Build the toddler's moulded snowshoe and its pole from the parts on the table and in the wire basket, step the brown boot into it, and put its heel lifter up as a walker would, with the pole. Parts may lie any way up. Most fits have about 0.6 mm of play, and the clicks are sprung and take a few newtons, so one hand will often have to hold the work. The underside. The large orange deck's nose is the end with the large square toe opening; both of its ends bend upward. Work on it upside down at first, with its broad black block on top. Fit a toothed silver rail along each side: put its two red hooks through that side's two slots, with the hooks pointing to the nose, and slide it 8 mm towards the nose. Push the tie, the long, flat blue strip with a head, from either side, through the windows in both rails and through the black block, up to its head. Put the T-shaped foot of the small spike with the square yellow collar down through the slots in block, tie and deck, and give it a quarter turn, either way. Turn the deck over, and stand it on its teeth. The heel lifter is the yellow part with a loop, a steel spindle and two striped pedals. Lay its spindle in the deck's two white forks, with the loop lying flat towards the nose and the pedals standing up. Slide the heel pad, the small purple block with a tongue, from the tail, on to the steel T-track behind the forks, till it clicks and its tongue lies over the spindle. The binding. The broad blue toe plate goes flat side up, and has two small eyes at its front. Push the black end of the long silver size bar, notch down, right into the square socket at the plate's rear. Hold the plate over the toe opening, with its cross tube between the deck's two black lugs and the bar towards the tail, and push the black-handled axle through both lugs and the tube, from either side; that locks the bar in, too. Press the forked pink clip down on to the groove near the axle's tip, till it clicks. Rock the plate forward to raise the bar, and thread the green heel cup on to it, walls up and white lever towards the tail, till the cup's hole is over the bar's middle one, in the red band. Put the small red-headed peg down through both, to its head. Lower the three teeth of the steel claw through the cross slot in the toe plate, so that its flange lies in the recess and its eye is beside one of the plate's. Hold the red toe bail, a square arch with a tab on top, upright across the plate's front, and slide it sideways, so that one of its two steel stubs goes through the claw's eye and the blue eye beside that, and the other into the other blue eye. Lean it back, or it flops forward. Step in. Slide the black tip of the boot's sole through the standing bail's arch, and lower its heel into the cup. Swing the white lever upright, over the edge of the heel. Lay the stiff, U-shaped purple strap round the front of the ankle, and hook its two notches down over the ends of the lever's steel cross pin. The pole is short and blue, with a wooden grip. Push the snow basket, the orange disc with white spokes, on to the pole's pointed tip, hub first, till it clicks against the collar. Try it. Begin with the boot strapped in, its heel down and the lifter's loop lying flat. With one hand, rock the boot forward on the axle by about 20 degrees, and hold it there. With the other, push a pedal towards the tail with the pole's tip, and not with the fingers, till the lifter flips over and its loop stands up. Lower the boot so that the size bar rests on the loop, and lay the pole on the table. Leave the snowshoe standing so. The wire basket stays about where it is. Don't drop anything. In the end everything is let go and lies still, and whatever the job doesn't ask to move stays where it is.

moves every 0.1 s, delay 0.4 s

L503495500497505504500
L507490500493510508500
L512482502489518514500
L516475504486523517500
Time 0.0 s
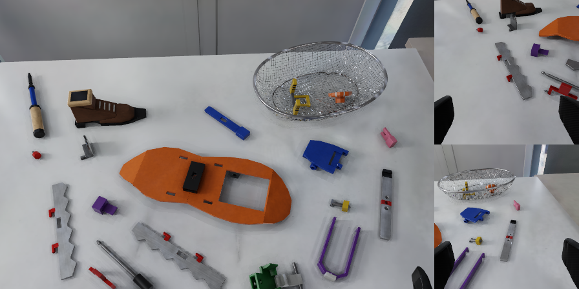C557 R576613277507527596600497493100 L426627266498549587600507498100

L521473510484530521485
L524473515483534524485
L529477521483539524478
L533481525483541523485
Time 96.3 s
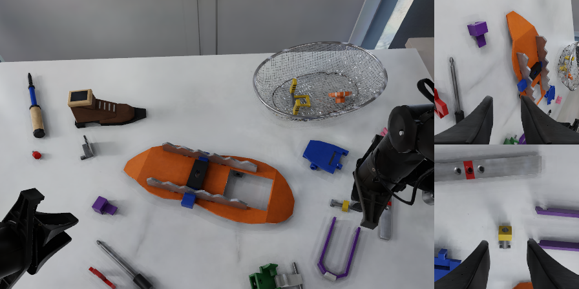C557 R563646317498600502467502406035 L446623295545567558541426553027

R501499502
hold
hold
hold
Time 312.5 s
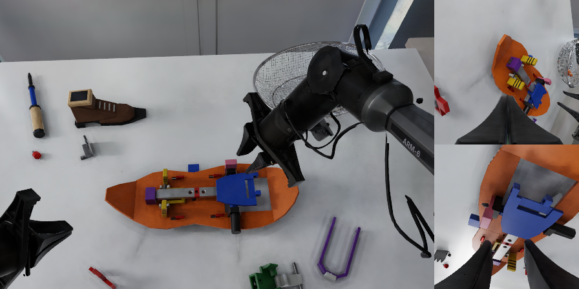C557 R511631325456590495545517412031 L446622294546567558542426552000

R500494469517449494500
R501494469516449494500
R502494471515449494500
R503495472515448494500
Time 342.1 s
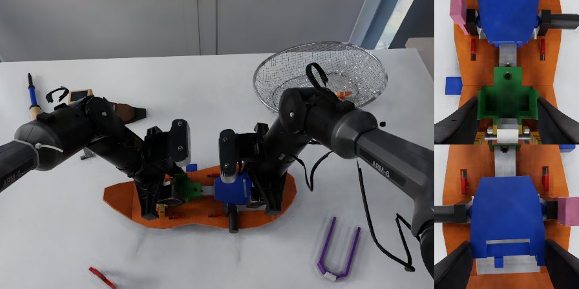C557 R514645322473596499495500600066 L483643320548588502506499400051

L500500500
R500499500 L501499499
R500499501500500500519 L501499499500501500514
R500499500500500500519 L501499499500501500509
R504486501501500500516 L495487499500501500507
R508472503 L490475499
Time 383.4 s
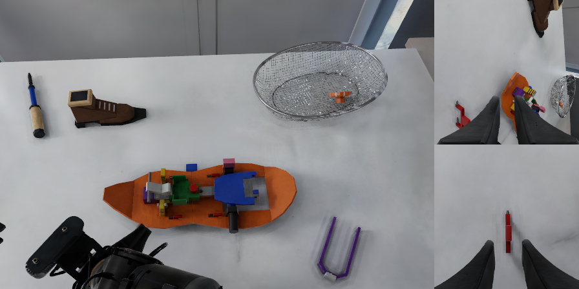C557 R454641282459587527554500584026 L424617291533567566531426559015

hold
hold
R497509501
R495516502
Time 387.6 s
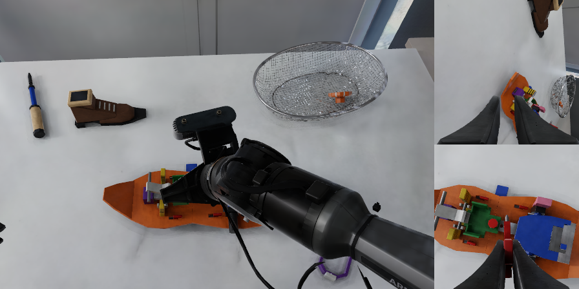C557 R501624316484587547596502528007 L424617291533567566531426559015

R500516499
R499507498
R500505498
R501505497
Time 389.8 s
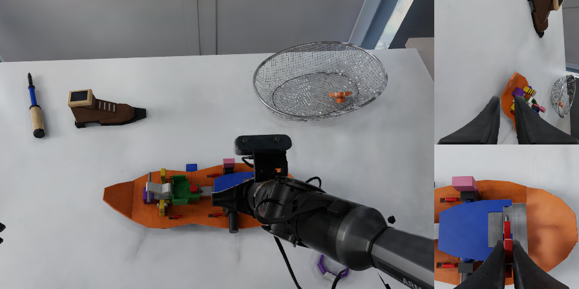C557 R517639317496586551600501506007 L424617291533567566531426559015

R500503500
hold
hold
hold
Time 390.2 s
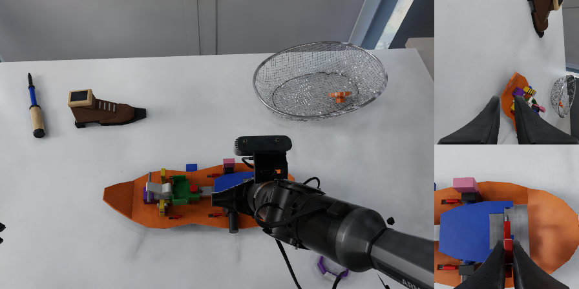C557 R517640318495585552600502506007 L424617291533567566531426559015

R501500501
R502500503499501499494
R501499504
R501499505
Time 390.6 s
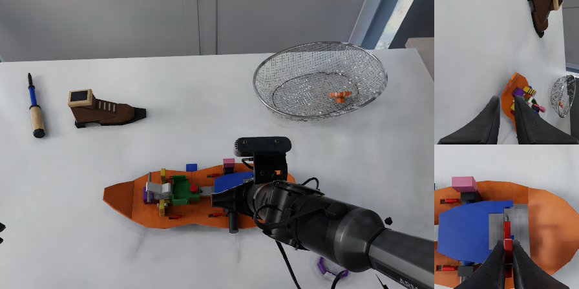C557 R517640318495585552600502506007 L424617291533567566531426559015

R501498506
R501497506
R502497507
R502497507
R502497508
R502496509
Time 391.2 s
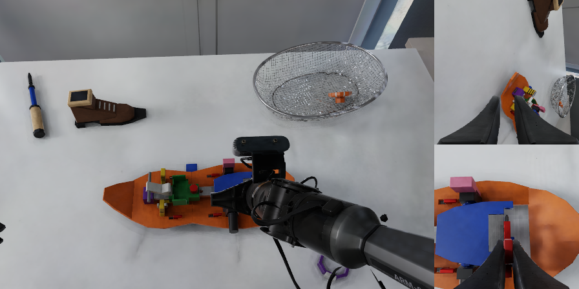C557 R517641319496586552600501506007 L424617291533567566531426559015

R502496511
R502496511
R501496509
R501495506
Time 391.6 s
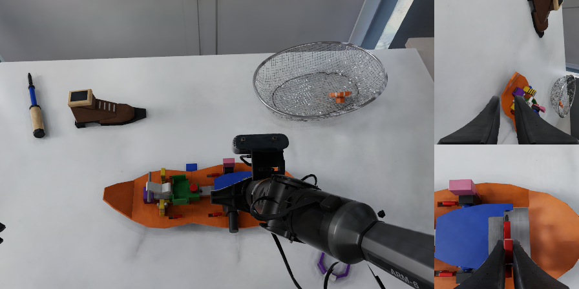C557 R517641320496586551600501506007 L424617291533567566531426559015

R502496505
R501495504
R501495504
R501496504
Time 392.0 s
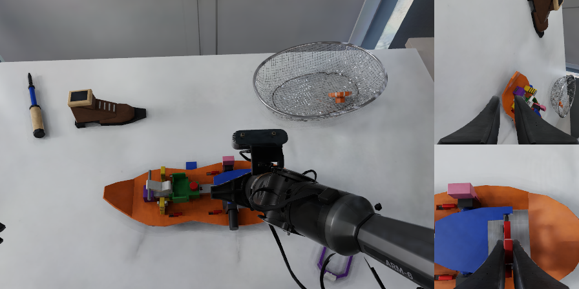C557 R517642322496586551600501506007 L424617291533567566531426559015

R501496504
R501497503
R501498502
R500498501
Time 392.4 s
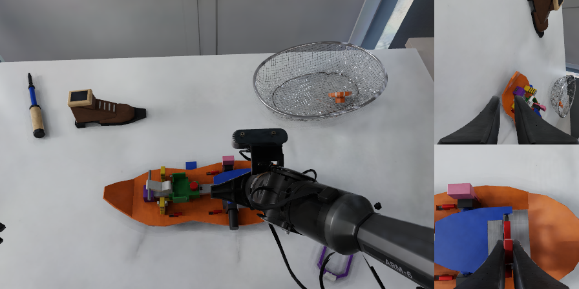C557 R517641322496586551600501506007 L424617291533567566531426559015

hold
hold
R500499499500497500494
R500498498499495500494
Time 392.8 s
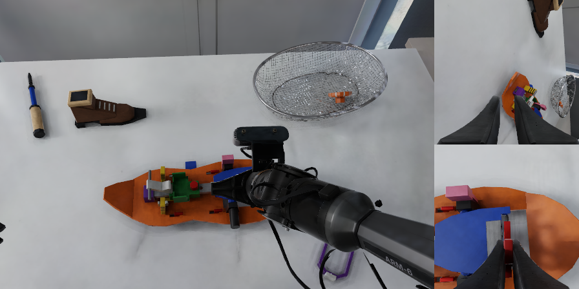C557 R517641323496586551600501505007 L424617291533567566531426559015

R499498498499495501494
R498497499500497501494
R497497499
R497497499
R497497499
R497497499
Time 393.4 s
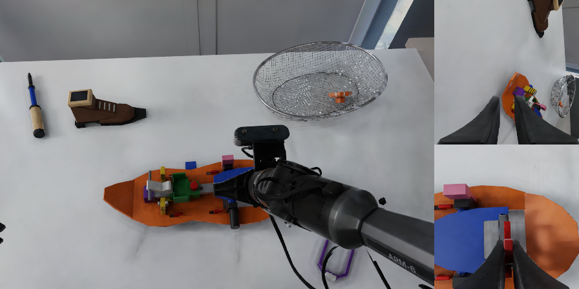C557 R518641322496587550600500508007 L424617291533567566531426559015

R497497499
R497498499
R497499499
R497499499
R498499499
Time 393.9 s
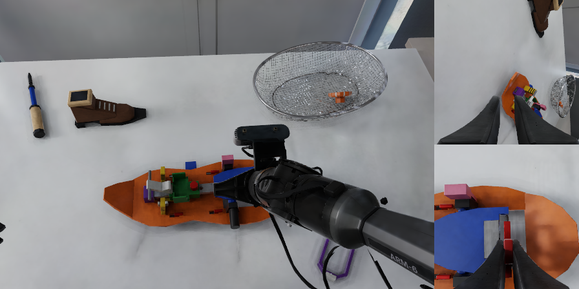C557 R518641323495587550600500509007 L424617291533567566531426559015

R498499500
hold
hold
hold
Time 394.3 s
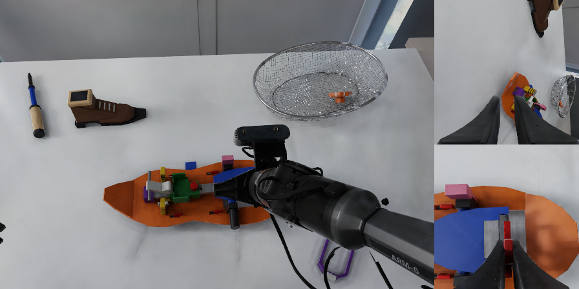C557 R518641322495587550600501509007 L424617291533567566531426559015

L502498499501504506500
L504497497502508512500
L502501497502514522500
L499505499502517530500
L492511506502520538500
L487514512503522542500
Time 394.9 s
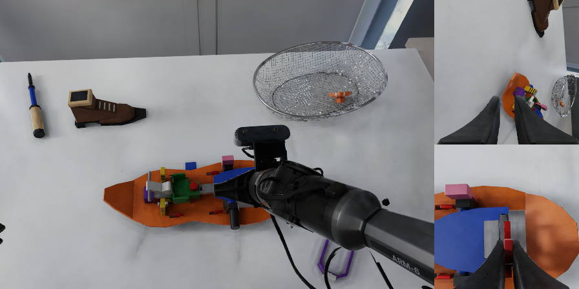C557 R518641322495587550600501509007 L424617290533568566534426558015

L488512523506525544510
L490511531508527544510
L501506540512529541515
L511501545515531538511
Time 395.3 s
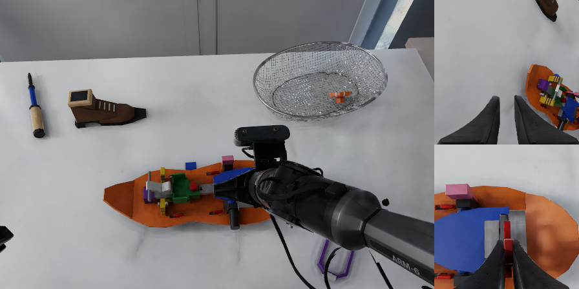C557 R518641322495587550600501509007 L425619289524577559567442547015

L527497547519534534518
L540494548521536531514
L557494543523539526519
L570494538523541522513
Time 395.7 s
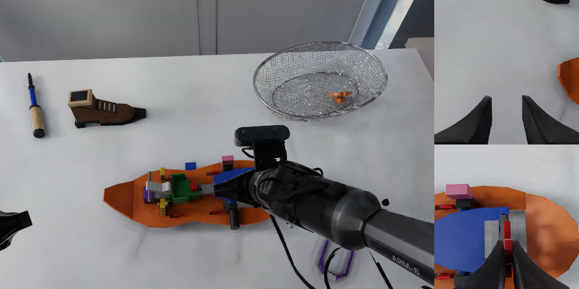C557 R518641322495587550600501509007 L424623297506581559596479518032

L576498527522539518507
L557498516515529510500
L564501510514531507500
L575506499513534504500
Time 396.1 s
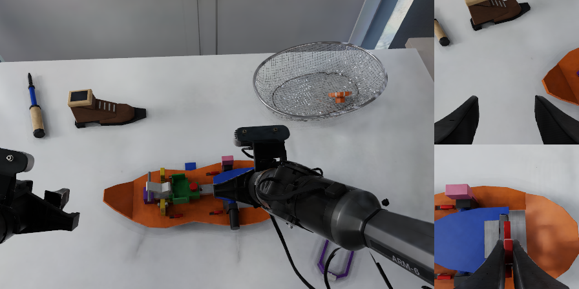C557 R518641322495587550600501509007 L437624311508571570596513475056

L589512491513539503500
L591518478510539500500
L587524470508538499500
L575528463504534498500
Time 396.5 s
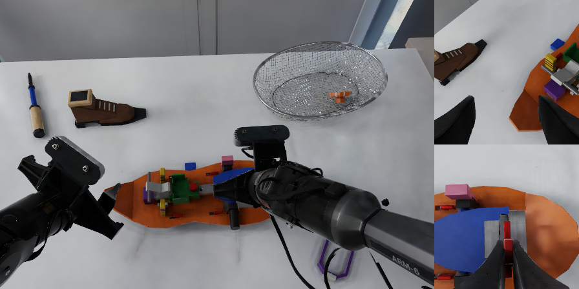C557 R518641322495587550600501509007 L456625317525562574577534446060

L565530460502531497500
L548527465499524497500
L537524470498519497500
L523513481499511497500
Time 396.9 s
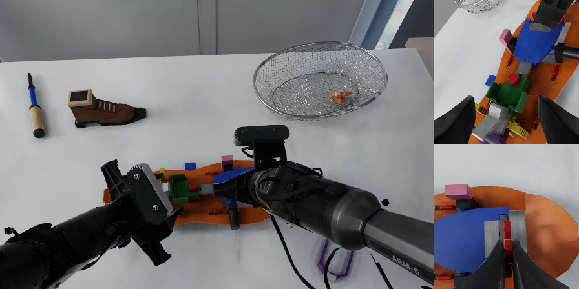C557 R518641322495586550600501509007 L483633311552558563547542422060

L514504490500506496500
L509498496500503496500
L507498497500501497500
L506498498
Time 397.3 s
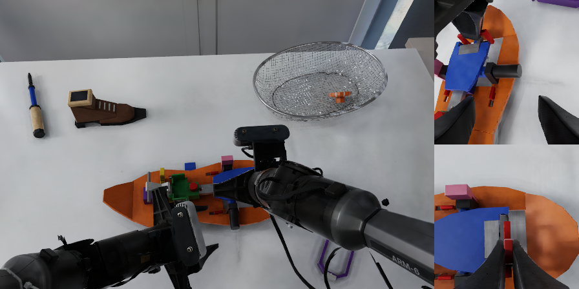C557 R518641322495586550600501509007 L497643301566559547526541412060

L505499498
L504499499
L503499499
L502499499
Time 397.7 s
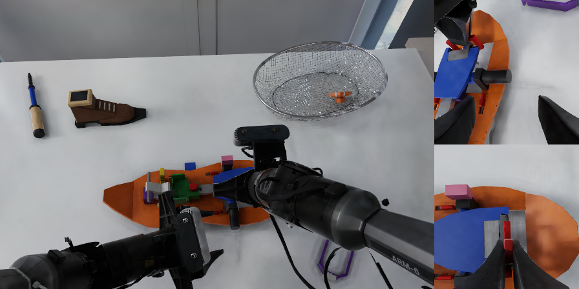C557 R518641322495586550600501509007 L499644300568558545524541412060

hold
hold
hold
hold
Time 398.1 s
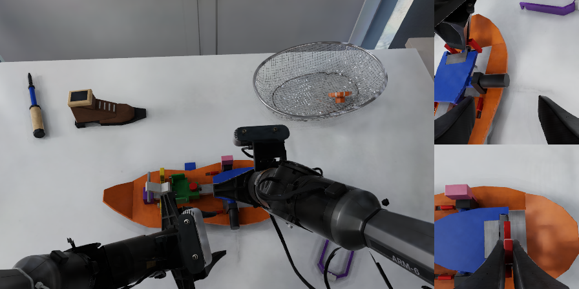C557 R518641322495586550600501509007 L500644299569557545524540412060

R501501498
R501502497
R502502495
R502502493
R502502492
R502501492
